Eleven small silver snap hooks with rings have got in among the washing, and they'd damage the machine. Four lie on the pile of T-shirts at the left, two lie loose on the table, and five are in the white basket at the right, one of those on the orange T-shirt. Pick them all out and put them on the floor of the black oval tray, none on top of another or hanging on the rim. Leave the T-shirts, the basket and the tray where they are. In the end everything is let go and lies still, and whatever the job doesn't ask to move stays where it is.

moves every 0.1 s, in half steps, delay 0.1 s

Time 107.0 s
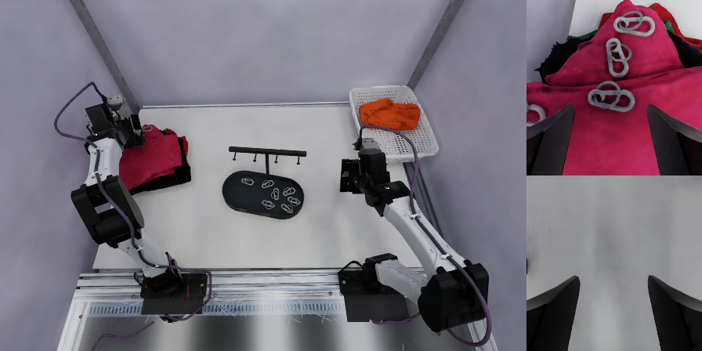C559 R565704368497569573600501503060 L379695406483564575598501521065

L495542514495504495500
L497530511
L498522511
L498516511
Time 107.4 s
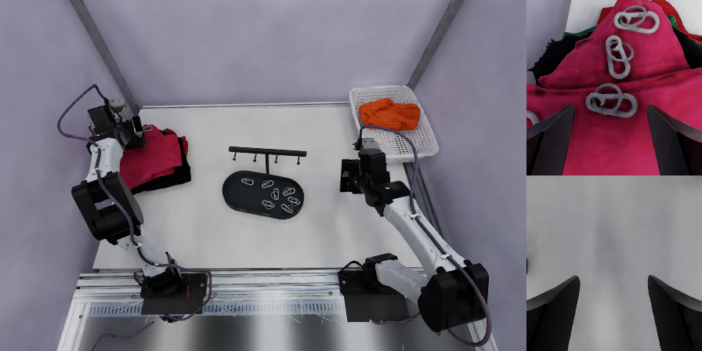C559 R565704368497569573600501503060 L379698406484566574598500521065

L498516511
L498516511
L498516511
L498514511
L498506509
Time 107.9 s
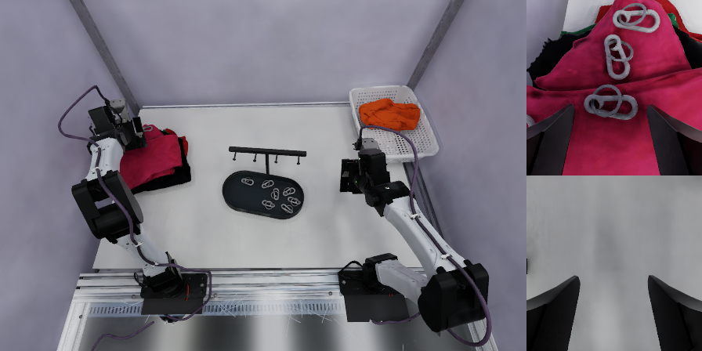C559 R565704368497569573600501503060 L379700407485567573598499520065

L499496506
L499496506
L499496504
L499496502
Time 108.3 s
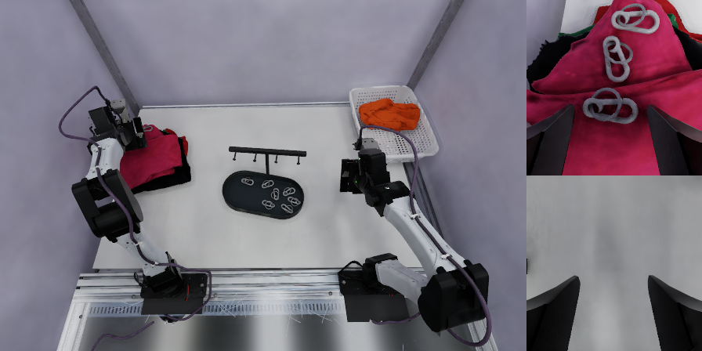C559 R565704368497569573600501503060 L379701407486566574598499519065

L499496502
L500496500
hold
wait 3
L500498500500498502460
